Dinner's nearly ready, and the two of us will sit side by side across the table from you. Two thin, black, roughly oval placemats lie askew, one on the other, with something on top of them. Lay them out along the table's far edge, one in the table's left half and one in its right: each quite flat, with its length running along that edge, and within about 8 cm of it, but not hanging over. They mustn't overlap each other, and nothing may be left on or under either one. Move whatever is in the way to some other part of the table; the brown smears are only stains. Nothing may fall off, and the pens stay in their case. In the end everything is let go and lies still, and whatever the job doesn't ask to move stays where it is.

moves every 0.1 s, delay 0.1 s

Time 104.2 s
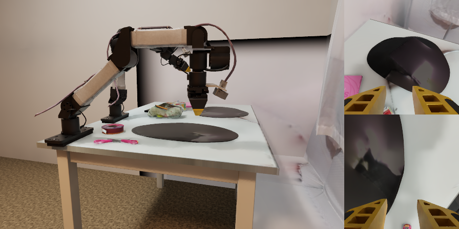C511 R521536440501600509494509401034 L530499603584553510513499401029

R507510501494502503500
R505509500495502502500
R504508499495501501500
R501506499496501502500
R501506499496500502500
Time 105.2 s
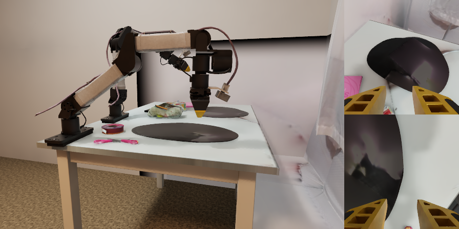C511 R523538440499600504492504400034 L530498603584553510513499401029

hold
hold
R502497500
R501497500
R500498501
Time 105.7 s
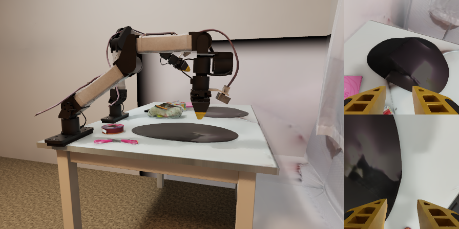C511 R523540440498600503491503400034 L530498603584553510513499401029

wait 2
R502514501
R505527502
R503533503
R501521503
R500517502
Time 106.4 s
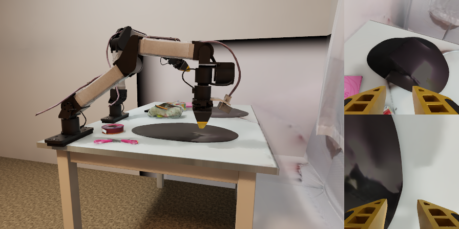C511 R525548440498600503492503400034 L530498603584553510513499401029

R502517501
R500518501
R500516501
R499515502
R498512502
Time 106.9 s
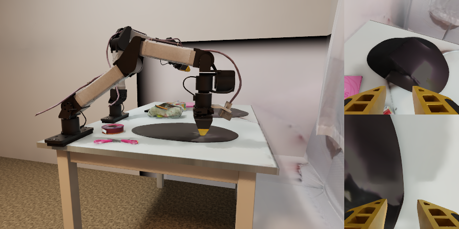C511 R526554441499600503492503400034 L530498603584553510513499401029

R498511501
R498512501
R498514500
R496515500
R497513500
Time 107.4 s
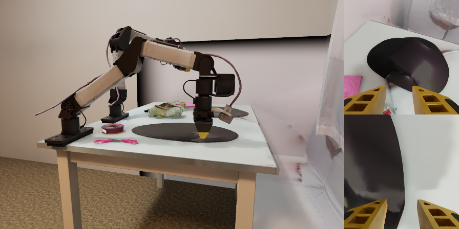C511 R526557441499600503492503400034 L530498603584553510513499401029

R496511500
R498507500
R498506500501500501495
R498506500501500501495
R498506500501500501495
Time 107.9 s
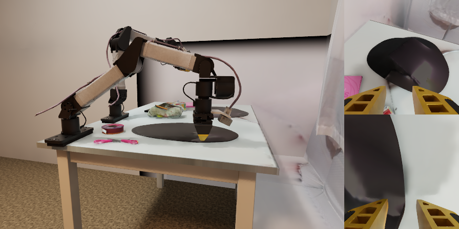C511 R526559441499600503492503400031 L530498603584553510513499401029

R498506500501500501495
R498504500501500501495
R499503500501500501495
R499502500500500500495
R499502499500500500495
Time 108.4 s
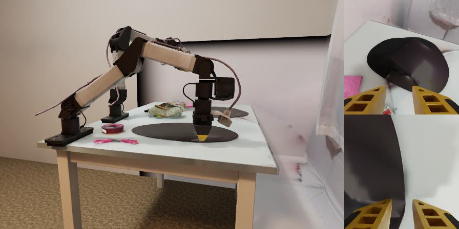C511 R526560441498600503492503400022 L530498603584553510513499401029

R499501499500500500495
R501498499500500500495
R501498499500500500495
R501498499500500499495
R502498499500500499495
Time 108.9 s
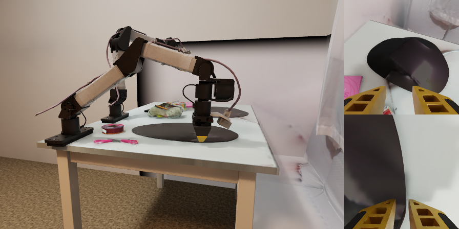C511 R525561441497600503492503400013 L530498603584553510513499401029

R501498500500500500495
R501498500500499500495
R502498500500499499495
R502498500500500499495
R501498500500500500507
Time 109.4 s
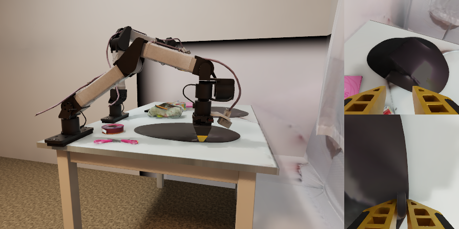C511 R526560441498600503492503400009 L530498603584553510513499401029

hold
hold
hold
hold
hold
R497495498500503500490
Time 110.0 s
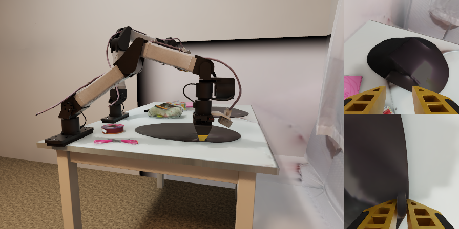C511 R526560441498600503492503400009 L530498603584553510513499401029

R495489496500506500492
R490489494500514500493
R486490492500520499493
R481489490500526499493
R479487489500528499493
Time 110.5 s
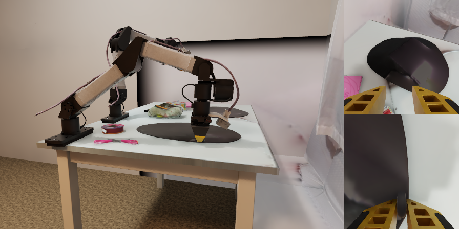C511 R523561441497600503482503402009 L530498603584553510513499401029

R480488492499530498493
R480488495499530498493
R480487499499530498493
R480487500500530498493
R481488502500531497493
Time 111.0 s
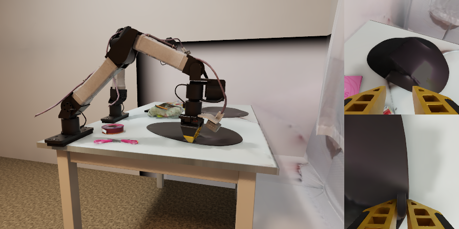C511 R516560440497600503452501413009 L530498603584553510513499401029

R482488504500531497493
R483487507499531498493
R484487510499530498493
R486488512499530497493
R487488517500530496493
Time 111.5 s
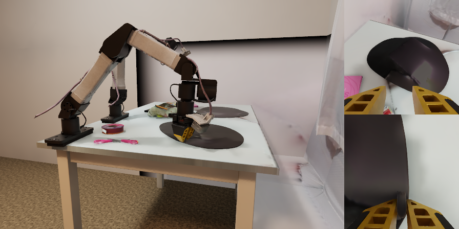C511 R510560441497600503424499435009 L530498603584553510513499401029

R489488521500530497493
R490488523500530497493
R492489523499529497493
R493489522499526497493
R495488519499523496493
